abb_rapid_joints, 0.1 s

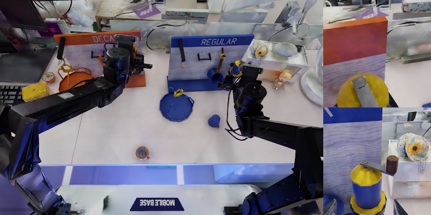R joints 3 97 39 50 13 2, 465 -310 150, 97 -17 -16, -17 -99 0, 55. L joints -28 106 72 18 -19 -4, 514 93 193, 94 -14 -32, -15 -99 0, 36. Camera 0 -5 716, 48 -2 -88, 1 -100 2
T_ROB_R: MoveAbsJ [3.5,97.0,38.7,50.4,13.3,2.4], vmax, fine, tool0;
T_ROB_R: g_MoveTo 54.5;
T_ROB_L: MoveAbsJ [-28.0,106.3,71.8,17.8,-19.4,-3.7], vmax, fine, tool0;
T_ROB_L: g_MoveTo 36.2;

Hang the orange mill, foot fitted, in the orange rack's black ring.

T_ROB_R: g_MoveTo 54.9;
T_ROB_L: MoveAbsJ [-27.9,107.1,70.8,19.2,-19.1,-3.7], vmax, fine, tool0;
T_ROB_L: g_MoveTo 21.6;
